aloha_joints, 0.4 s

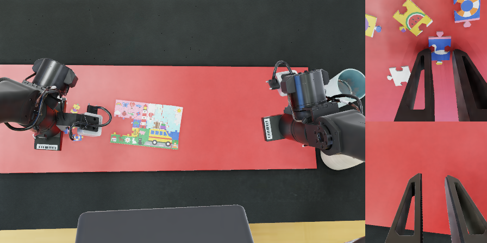R joints 12 98 -42 8 -4 2, 293 -275 82, 26 3 -97, 15 -99 1, 20. L joints -25 121 -62 21 4 71, 301 192 19, 0 -1 -100, -100 9 0, 18. Camera 150 -3 852, 19 -9 -98, -4 -100 8
[-0.428, 2.108, -1.085, 0.368, 0.067, 1.238, 0.19, 0.218, 1.709, -0.731, 0.141, -0.078, 0.039, 0.21]

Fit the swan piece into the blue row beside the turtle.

[-0.424, 2.118, -1.088, 0.361, 0.065, 1.242, 0.09, 0.218, 1.709, -0.731, 0.141, -0.078, 0.039, 0.21]
